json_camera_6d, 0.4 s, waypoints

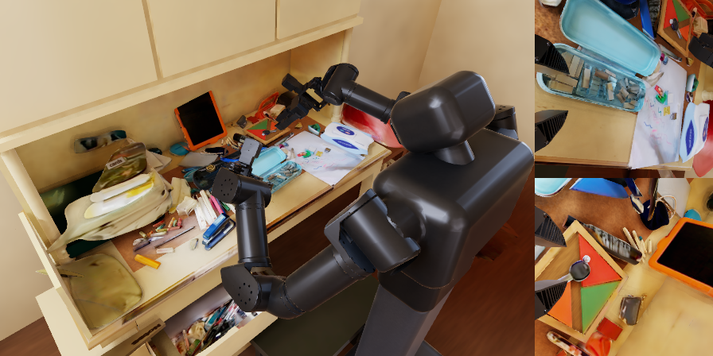R 45 -214 1507, -64 44 63, 15 -73 67, 36. L -13 19 1263, 38 6 92, 86 34 -38, 39. Camera 930, 0 -75 -66
{"right": {"position": [0.045, -0.214, 1.507], "rotation": [-0.752, -0.520, -0.406, 0.147, -0.732, 0.666], "gripper": 0.036}, "left": {"position": [-0.013, 0.019, 1.263], "rotation": [0.340, -0.937, -0.075, 0.860, 0.342, -0.379], "gripper": 0.039}}

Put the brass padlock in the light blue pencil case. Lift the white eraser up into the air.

{"right": {"position": [0.114, -0.202, 1.493], "rotation": [-0.834, -0.100, -0.542, -0.285, -0.764, 0.579], "gripper": 0.035}, "left": {"position": [-0.034, 0.103, 1.203], "rotation": [0.223, -0.973, -0.054, 0.939, 0.229, -0.256], "gripper": 0.039}}
